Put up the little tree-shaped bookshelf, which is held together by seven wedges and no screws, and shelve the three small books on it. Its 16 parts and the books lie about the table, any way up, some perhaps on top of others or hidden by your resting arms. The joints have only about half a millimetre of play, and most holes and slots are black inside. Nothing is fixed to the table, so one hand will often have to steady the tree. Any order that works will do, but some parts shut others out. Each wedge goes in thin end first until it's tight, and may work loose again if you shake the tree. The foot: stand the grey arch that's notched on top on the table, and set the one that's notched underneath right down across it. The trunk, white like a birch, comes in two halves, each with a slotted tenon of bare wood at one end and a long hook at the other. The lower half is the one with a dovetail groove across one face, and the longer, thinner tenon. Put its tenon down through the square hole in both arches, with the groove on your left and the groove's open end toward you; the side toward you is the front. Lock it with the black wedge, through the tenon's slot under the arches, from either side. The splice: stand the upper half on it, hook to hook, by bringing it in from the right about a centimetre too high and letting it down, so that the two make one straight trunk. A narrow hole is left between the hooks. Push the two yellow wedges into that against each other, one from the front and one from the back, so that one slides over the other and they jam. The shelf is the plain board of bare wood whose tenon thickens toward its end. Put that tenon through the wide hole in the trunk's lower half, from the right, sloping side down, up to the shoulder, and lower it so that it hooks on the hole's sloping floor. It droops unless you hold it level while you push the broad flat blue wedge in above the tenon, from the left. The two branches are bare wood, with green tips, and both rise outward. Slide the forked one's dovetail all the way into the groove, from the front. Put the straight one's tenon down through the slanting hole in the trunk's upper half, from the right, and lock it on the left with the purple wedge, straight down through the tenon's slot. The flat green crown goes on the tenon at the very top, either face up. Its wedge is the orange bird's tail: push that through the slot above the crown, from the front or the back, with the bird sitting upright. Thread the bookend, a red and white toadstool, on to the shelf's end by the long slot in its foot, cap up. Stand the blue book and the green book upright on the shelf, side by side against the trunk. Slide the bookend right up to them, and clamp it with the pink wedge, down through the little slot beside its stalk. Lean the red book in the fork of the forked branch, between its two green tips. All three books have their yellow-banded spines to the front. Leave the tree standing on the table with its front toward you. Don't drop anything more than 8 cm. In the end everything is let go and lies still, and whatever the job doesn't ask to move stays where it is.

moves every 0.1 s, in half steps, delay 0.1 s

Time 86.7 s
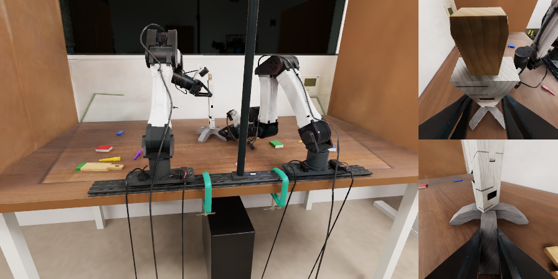C520 R514586501421525557558499581026 L504542508588545515516501401044

L504504501
L502504500
L502504498
L502504498
L502504500
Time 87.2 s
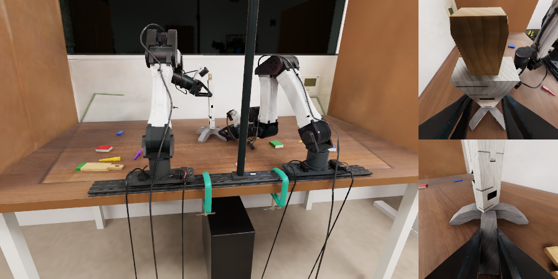C520 R514586501421525557558499581026 L504542508588545515516501401044

L502504500
L502504500
L502504500
hold
hold
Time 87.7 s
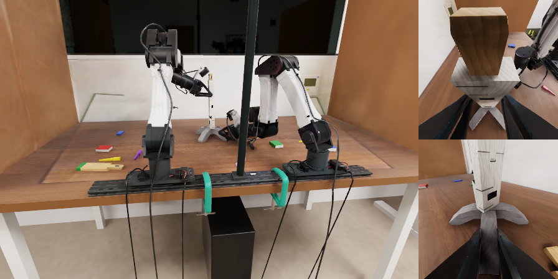C520 R514586501421525557558499581026 L505542508588546515516502401044

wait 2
L504474503509502498490
L507444505517502495490
L507434507522502494490
R500500500500500500540 L507436507520502494538
R500500500500500500540 L503438505518502491538
R500500500502500502522 L501440504516502491521
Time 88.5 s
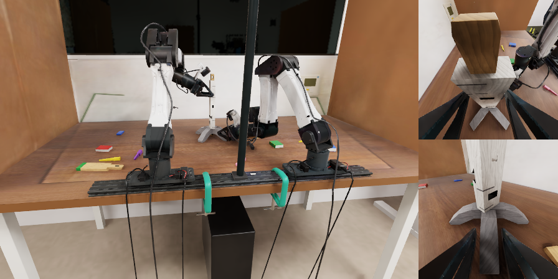C520 R514586501421525556558499581054 L506542509587547516516504401070

L501442504516502491500
L501444504514502491500
L502444502514502491500
R525490487 L478452500510500492500
R550480473502502500500 L456468497502500492500
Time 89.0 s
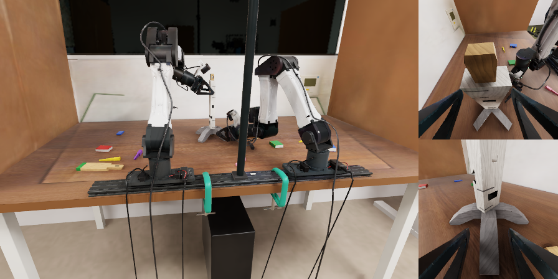C520 R514587501421525557558499581064 L506538509587545518516508402080

R566466466504502501500 L437488498497498495500
R567448491501512506475 L420494501499494496461
R561446510493522507475 L414502500495490495461
R542458514491520506488 L438510502495494495482
R549458522486528508500 L444522495491484496500
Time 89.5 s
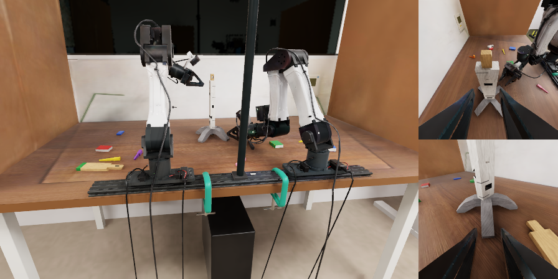C520 R525584494424529559562504578040 L493530507587544521521505402042

R564460529480536508500 L443532487484474497500
R577452535478542510500 L436540471471466494500
R580446538479546512500 L429532466465460491500
R577440544481546515500 L433538467463458491500
R574438549481546515500 L437548467459458490500
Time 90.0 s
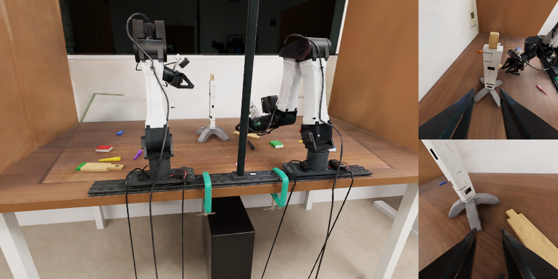C520 R536580497437540567577518562040 L482533504583544533538497408042

R574442547481546513500 L442554464455458489500
R572440549483544513500 L442556464453458489500
R574440547483544513500 L444556465455456489500
R575444543484544511500 L444556465457456490500
R577440542484546511500 L443554460455456491500
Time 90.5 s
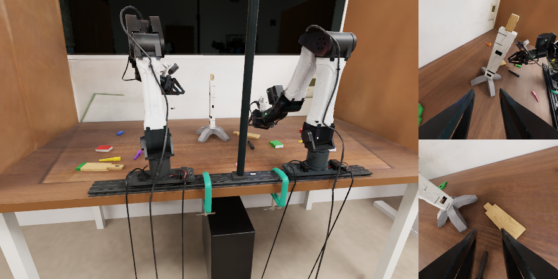C520 R550577500454555570589531534040 L471539498576547545560477423042

R579438542486546511500 L441552458457456492500
R581436542488546510500 L439550460461456492500
R582436540488546510500 L439550458461454492500
R583438534486546509500 L441550458461454492500
R585440533486546508500 L441552458461454492500
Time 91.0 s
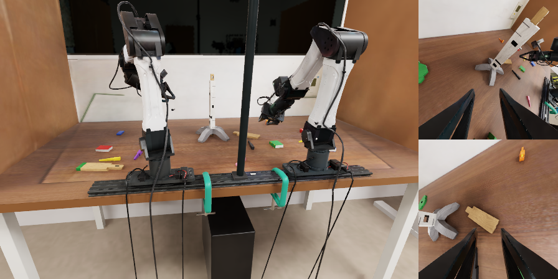C520 R565573502471570566593538501040 L460545492564554554576461448042

R584440531486546508500 L443552456461454492500
R584442529489546506500 L444552454461454492500
R586448527487546506500 L444552454461454492500
R587454523485546505500 L444550454461454492500
R588464519483546505500 L444552452461454492500
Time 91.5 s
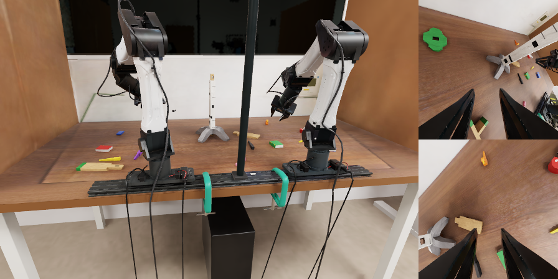C520 R579568503486581557587537468040 L450550485551563559585451480042

R587470515481544504500 L447552449461454492500
R588472511481544504500 L449552447461454490500
R586474511481544502500 L450552445461454490500
R586476507481544502500 L452552444461454490500
R587480505479544502500 L454552444459454490500
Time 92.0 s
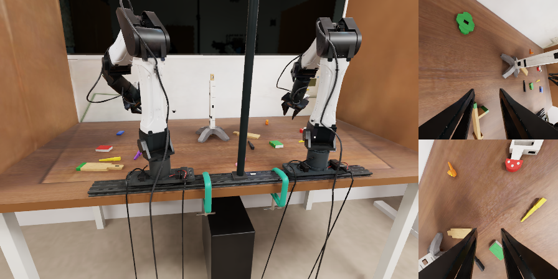C520 R594567502496591541573530439040 L439555478536572559584447513042

R587484501480546500500 L454550442459454490500
R586488498480544500500 L454550442459454490500
R583494492478544500500 L457550441461454492500
R583498490478544500500 L459550441461454492500
R578508485478544498500 L459548439459452490500
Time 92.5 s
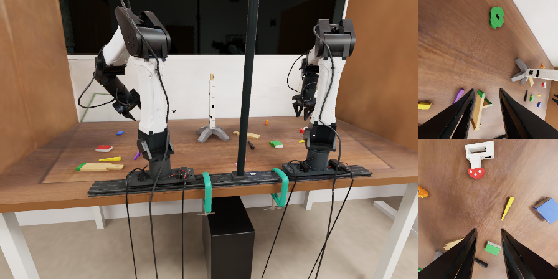C520 R608568499502598520553516417040 L429559471524582553574450544042

R575516482478546498500 L459548439459452490500
R560536485482538497500 L460546441461454492500
R547554489489530496500 L464544446463458493500
R534550490491522496500 L471540452469464492500
R525532488494514497500 L469540451467462492500
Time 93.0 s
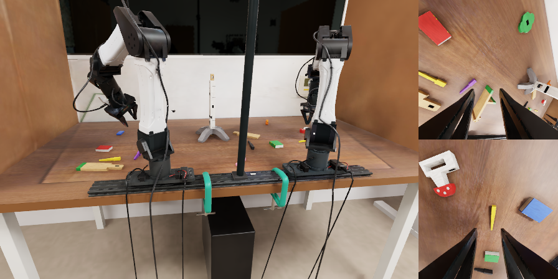C520 R617577496503600505534504406040 L423563463515589543558457570042

R520514490496510497500 L465542448465460491500
R518502493499508496500 L462544446461456490500
R517500495499506496500 L457542447461454492500
R517500495499506496500 L457538447460452494500
R517500495499504496500 L460536443458450496500
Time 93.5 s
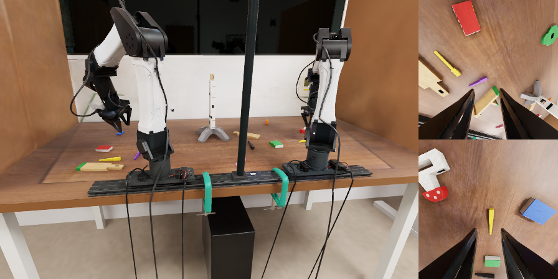C520 R618580495503600503530502405040 L417568456510595530537468587042

R515500495 L462534442458450496500
R511500498 L464534442458450496500
R504500499 L470538445458450498500
L475538448458452498500
L484542458464462497500
